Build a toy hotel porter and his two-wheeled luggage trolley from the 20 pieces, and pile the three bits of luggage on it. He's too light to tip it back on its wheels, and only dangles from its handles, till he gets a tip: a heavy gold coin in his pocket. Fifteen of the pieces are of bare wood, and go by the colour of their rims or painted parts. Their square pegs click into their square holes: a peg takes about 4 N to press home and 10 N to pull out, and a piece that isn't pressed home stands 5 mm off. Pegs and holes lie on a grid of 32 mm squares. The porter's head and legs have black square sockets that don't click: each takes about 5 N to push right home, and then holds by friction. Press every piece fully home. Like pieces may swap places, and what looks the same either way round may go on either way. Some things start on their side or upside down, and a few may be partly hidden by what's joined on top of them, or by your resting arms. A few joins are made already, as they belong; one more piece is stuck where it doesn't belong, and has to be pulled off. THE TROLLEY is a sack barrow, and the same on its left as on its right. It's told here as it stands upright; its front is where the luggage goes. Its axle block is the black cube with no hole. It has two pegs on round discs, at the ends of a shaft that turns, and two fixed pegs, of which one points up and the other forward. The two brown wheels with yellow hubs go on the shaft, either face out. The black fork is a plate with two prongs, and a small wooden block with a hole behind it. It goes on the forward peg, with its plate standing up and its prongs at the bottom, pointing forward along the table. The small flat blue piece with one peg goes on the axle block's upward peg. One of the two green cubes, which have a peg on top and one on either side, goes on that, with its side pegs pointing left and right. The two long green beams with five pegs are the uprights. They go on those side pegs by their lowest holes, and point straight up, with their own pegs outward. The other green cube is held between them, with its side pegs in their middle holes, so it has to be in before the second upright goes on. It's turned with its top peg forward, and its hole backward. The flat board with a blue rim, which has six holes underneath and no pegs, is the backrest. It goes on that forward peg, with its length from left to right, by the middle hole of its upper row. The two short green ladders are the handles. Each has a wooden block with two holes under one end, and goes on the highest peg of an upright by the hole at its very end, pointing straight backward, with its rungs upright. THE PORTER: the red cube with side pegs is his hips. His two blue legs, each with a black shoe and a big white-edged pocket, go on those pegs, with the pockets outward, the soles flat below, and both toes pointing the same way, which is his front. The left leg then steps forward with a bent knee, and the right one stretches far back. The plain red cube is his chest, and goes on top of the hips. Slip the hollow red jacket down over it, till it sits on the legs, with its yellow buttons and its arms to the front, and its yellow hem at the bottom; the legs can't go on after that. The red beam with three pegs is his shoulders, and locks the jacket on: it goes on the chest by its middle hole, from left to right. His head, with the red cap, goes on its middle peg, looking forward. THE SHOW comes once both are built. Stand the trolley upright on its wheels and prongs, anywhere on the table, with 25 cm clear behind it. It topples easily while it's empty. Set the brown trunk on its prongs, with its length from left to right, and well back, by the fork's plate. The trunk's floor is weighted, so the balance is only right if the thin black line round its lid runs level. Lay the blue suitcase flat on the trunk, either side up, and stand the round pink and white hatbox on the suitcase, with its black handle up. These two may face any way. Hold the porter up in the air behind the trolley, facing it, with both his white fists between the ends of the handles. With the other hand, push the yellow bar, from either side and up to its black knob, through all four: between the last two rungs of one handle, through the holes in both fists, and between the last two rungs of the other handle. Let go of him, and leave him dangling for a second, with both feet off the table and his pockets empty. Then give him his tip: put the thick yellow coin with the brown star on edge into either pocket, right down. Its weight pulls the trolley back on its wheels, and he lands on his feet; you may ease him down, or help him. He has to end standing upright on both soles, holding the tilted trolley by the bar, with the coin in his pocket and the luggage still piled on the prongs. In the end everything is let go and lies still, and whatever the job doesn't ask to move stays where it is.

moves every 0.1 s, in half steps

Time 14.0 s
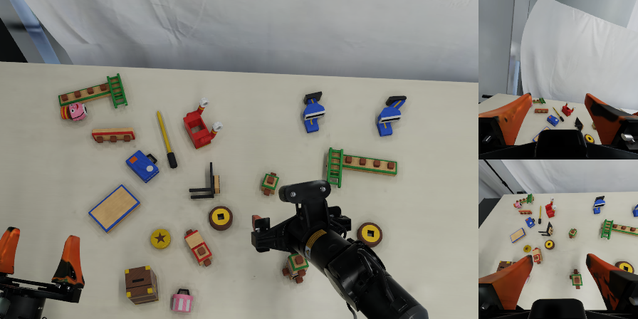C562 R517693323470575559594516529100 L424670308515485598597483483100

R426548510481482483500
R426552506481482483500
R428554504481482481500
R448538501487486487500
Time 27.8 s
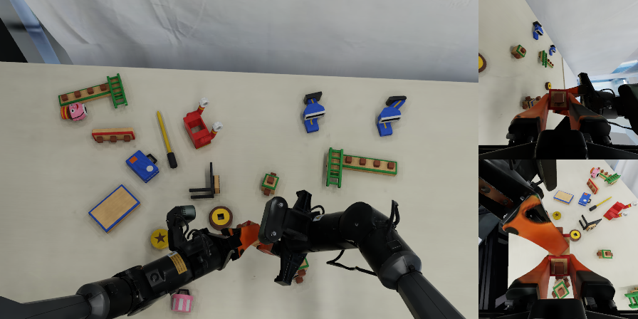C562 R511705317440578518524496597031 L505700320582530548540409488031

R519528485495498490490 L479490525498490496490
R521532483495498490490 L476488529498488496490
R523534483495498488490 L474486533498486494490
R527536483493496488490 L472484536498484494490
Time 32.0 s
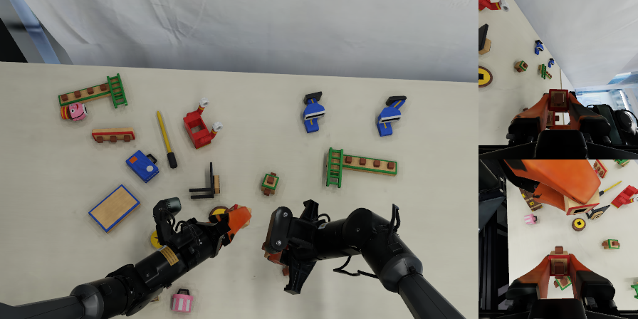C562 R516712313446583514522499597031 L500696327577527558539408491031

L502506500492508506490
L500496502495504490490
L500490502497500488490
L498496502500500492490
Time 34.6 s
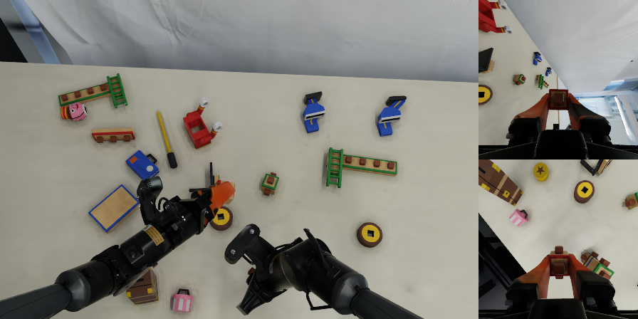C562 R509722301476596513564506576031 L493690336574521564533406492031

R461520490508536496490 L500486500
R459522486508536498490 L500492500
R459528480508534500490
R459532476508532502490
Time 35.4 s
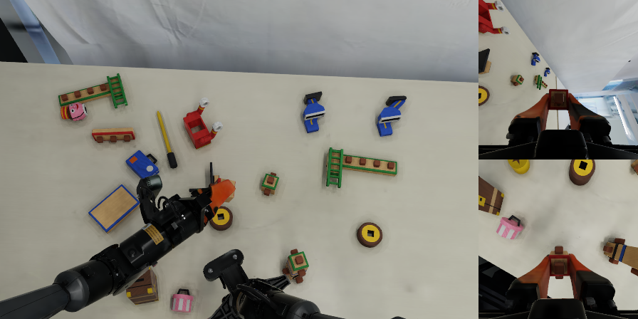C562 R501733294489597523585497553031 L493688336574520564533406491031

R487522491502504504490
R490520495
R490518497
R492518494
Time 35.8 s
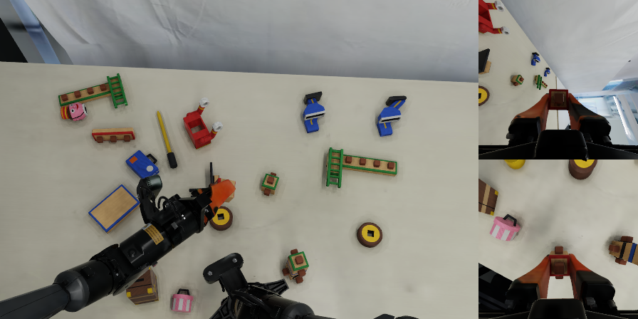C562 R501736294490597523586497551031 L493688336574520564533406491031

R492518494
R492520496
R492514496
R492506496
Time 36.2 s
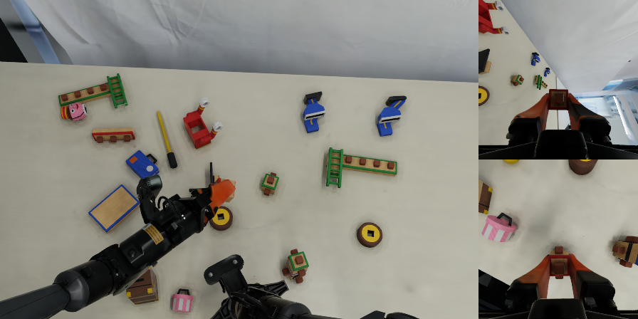C562 R501739294490597523586497551031 L493688336574520564533406491031

R492502496
R492502494
R492502494
R492500494
R494500496
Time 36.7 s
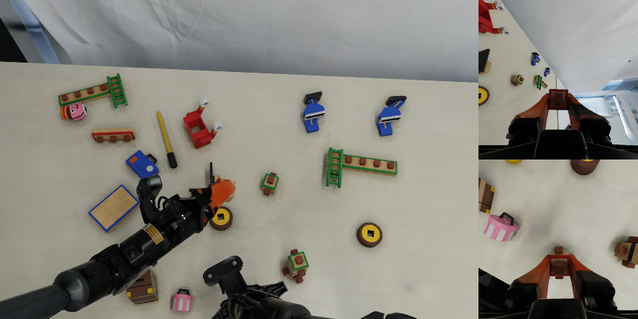C562 R500739293488596524586498551031 L493688336574520564533406491031

hold
hold
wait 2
R498506500
R498512498
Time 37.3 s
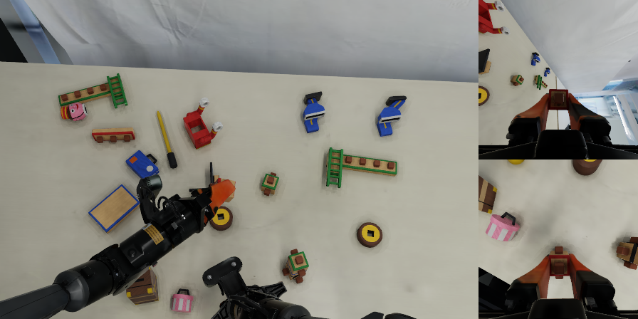C562 R500739293488596524586498552031 L493688336574520564533406491031

R498514496
R500514498
R500512500
R500510500
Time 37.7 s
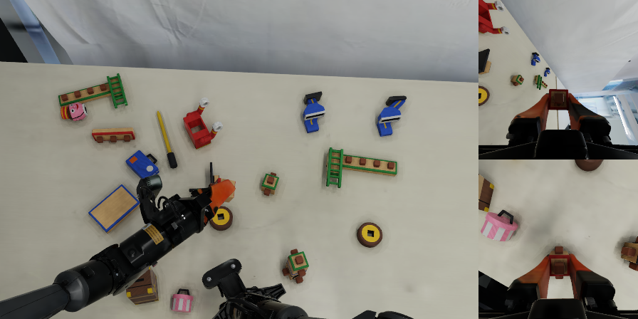C562 R500741293487596524585498552031 L493688336574520564533406491031

R500508500
R502506500
hold
R502502500500498500516
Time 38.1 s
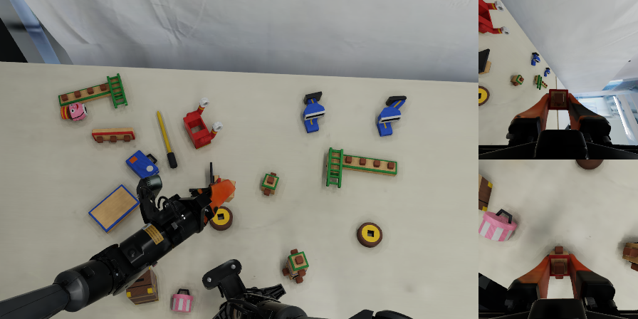C562 R500742293487596524585498552032 L493688336574520564533406491031

R500502500500498500516
R500502500500498500513
hold
hold
hold
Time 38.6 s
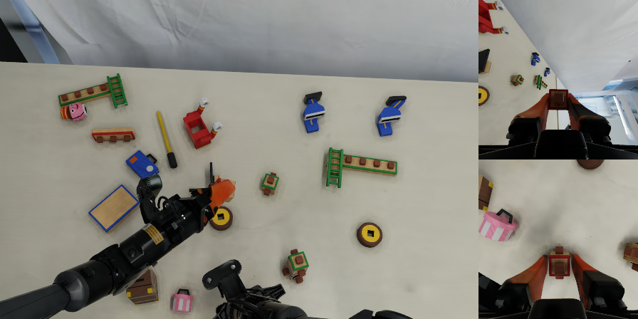C562 R499742293487596524585498552045 L493688336574520564533406491031

hold
hold
hold
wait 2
R504482496
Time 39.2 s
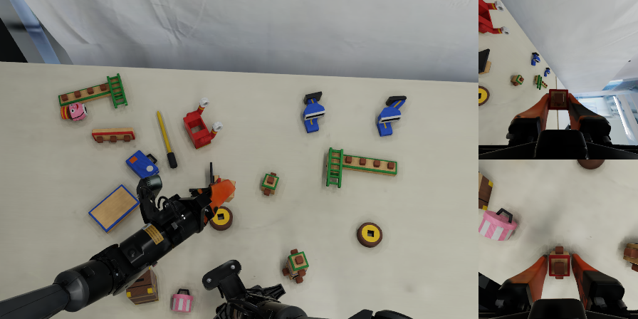C562 R499742293487596524585498553045 L493688336574520564533406491031

R506462492
R509436487
R513418485
R511414487
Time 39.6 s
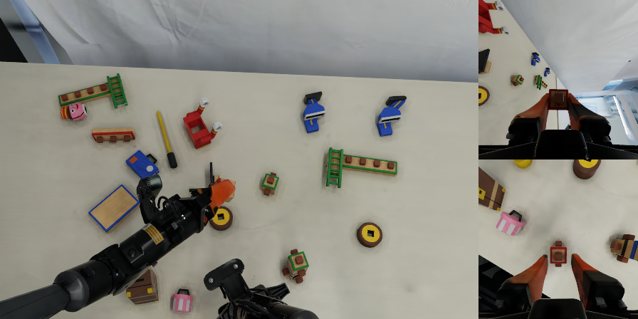C562 R501733291487596524585498553045 L493688336574520564533406491031

R516414501 L502492496506500504490
R527416515498502498500 L506482494510502507490
R535416524 L508478492517502509490
R552432535498500496500 L511476487519502515490
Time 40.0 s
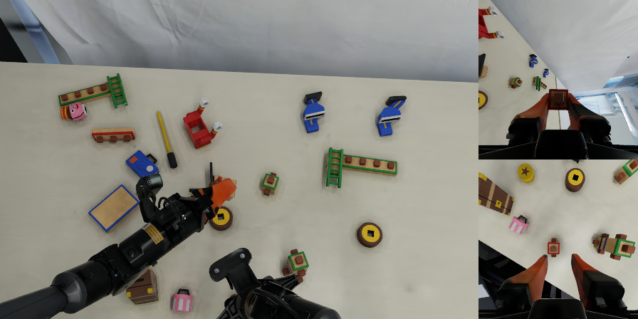C562 R505721293488596524584497554045 L493685336574518565536408485031

R564450541496496496500 L511478483521502519490
R568464542496494498500 L511478483523504521490
R570472540496490498500 L513486479523504525490
R574476536496486500500 L515492477526506529490
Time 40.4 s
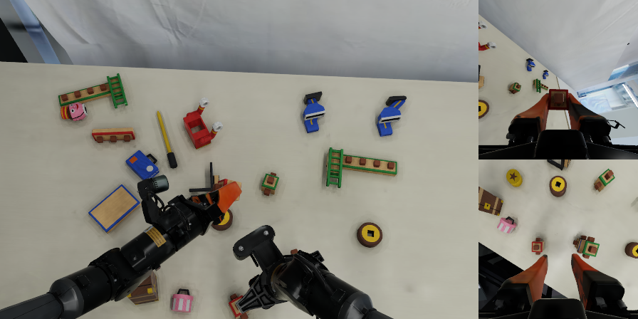C562 R516716301488597522582497558045 L495682333574518565546416472031

R563482525496488498500 L511498479519504525490
R565486519494484500500 L513508477520506529490
R569486518494482502500 L515516473520508533490
R573486518494476504500 L518526467520512539490
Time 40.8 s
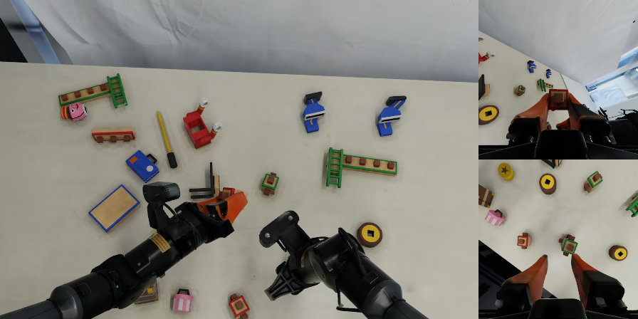C562 R528714306486597518576498565045 L498682329573523564558429460031

R571486514496472506500 L518534465520514543490
R565484513498470508500 L516540461518516543490
R561484511501468510500 L516544459518518543490
R555482509503466512500 L516548457516520543490
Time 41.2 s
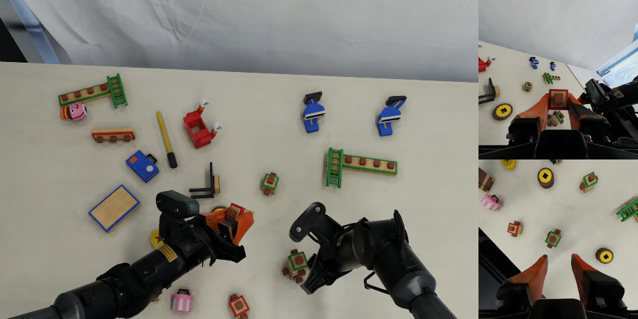C562 R539713309480597515564501577045 L501688323573534560568449447031

R551482511507466514500 L516550455516522543490
R543480514511464515500 L514556453514524541490
R539480516513462515500 L512562453512524541490
R517496521515460517500 L509572451508526542490
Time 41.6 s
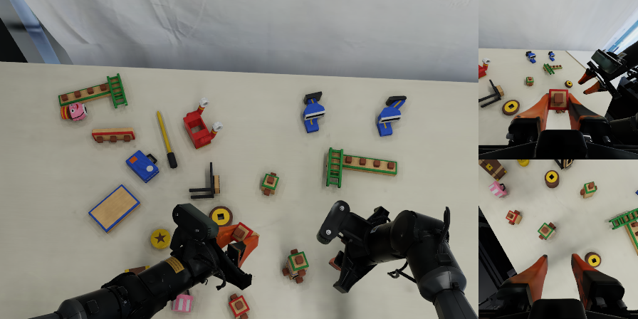C562 R547712312470594516547500588045 L503695316572544554568470434031

R498512528517458517500 L505582450506526544490
R469530524513470513500 L501592446504528546490
R451544517509484510500 L497596444504528546490
R462532510504498506500 L491600444502528544490
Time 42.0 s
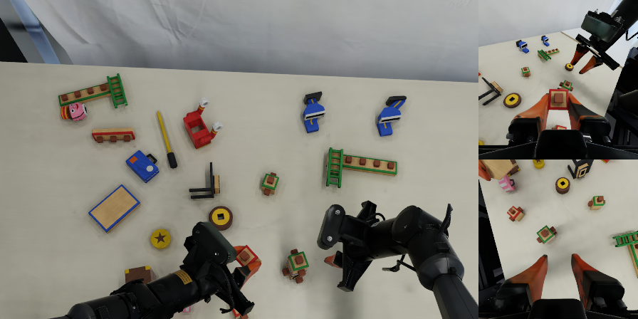C562 R544717315462591515532497595045 L504705308569557545561488422031

R476516505 L485600445500528542490
R490500505 L484580457498520532490
R494498504 L484572463497516526490
R496498502 L486566467499514522490
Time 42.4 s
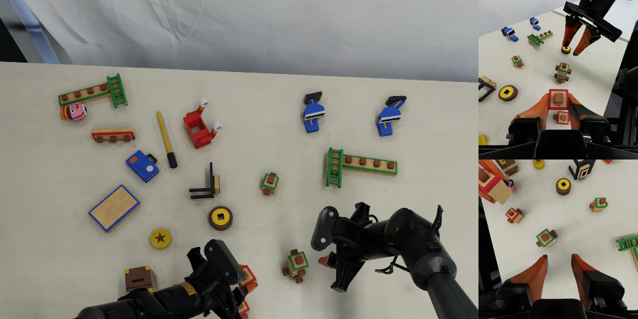C562 R542719315461591516532497595045 L503715302564567538553497416031

R496498502 L486564469497510520490
R496498502 L487558473497510518490
R498498500 L489544479499506514490
L489540483497502510490
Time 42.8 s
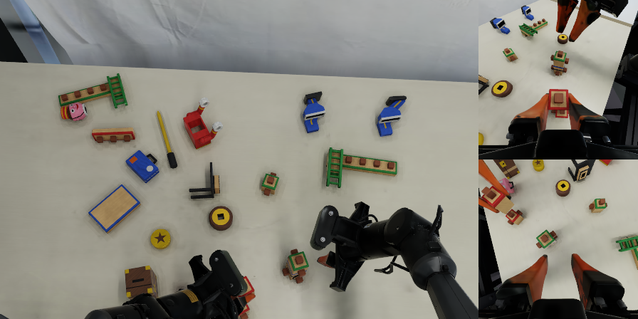C562 R541719315461590516533497594045 L502721298561571535549501413031

L491538484498502508490
L491538486
L491536488
L493534488
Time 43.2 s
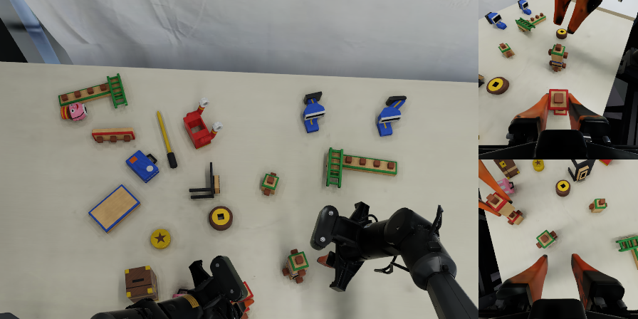C562 R541719315461590516533497594045 L502724297560572535549502413031

L493534488
L493528490
L494522492
L494518494
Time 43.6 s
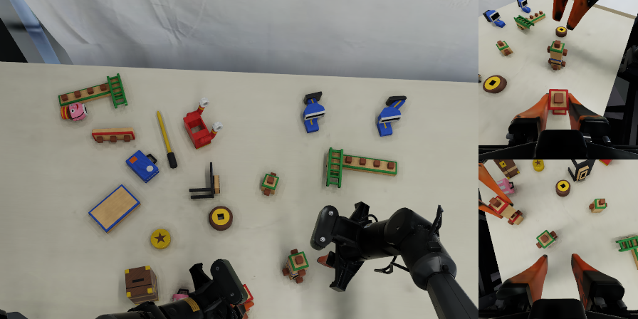C562 R541719315461590516533497594045 L502726296560572535549502413031

L494516494
L492518496
L492516494
L494514496
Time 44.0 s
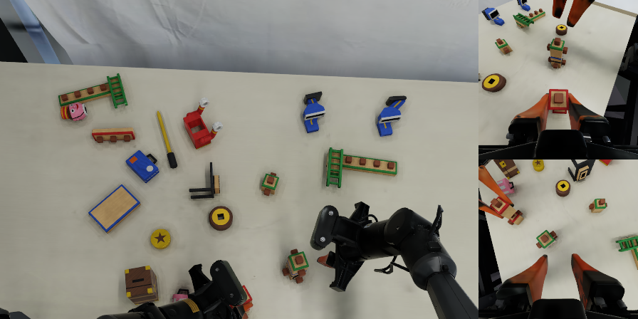C562 R541719315461590516533497594045 L501727296559573535549502413031

L496508498
L498504500
hold
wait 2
L498504494500502498490
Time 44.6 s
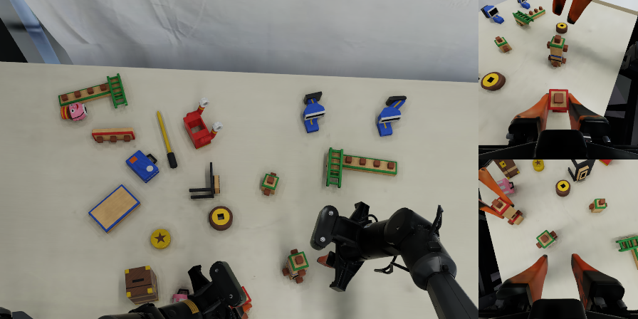C562 R541719315461590516533497594045 L501728296559573535549502413031

L497506490
L497506488500504498490
L500506492
L500506496
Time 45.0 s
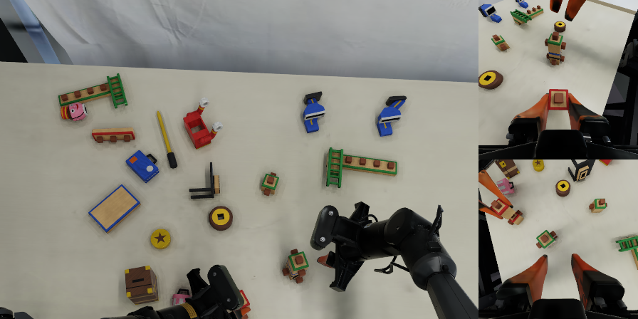C562 R541719315461590516533497594045 L500729294560572534548501412031

L502504498
hold
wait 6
L500502500
L500504500
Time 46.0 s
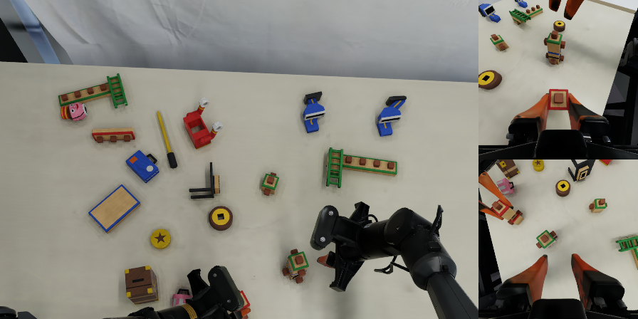C562 R541719315461590516533497594045 L501730294560572534547501412031

L500506500
L498506500
L498506500
L498504500
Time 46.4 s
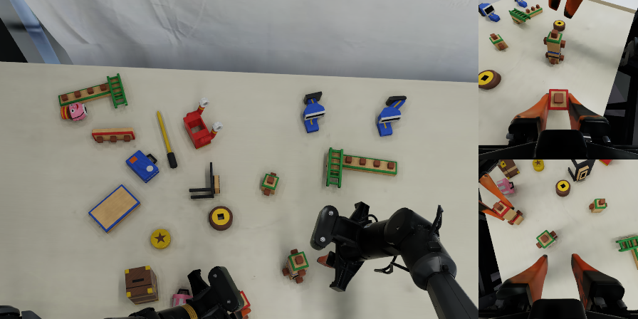C562 R541719315461590516533497594045 L501730294561572534547501412031

hold
hold
hold
L498506500
L498512500502500500490
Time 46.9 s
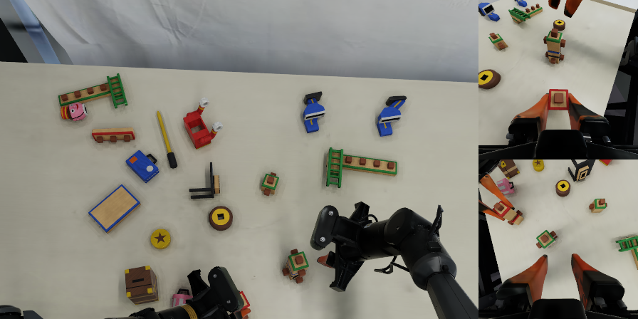C562 R541719315461590516533497594045 L501731294560572534547502412031

L483532491497500510490
L469548480491500519490
L450568471486502529490
L432584462480502539490
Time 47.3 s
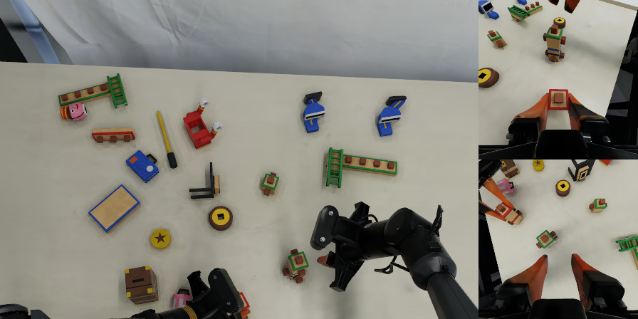C562 R541719315461590516533497594045 L500733294560572534547502412031

L428586460480502541490
L432580464480502537490
L434578463480502535490
L434576465480500535490
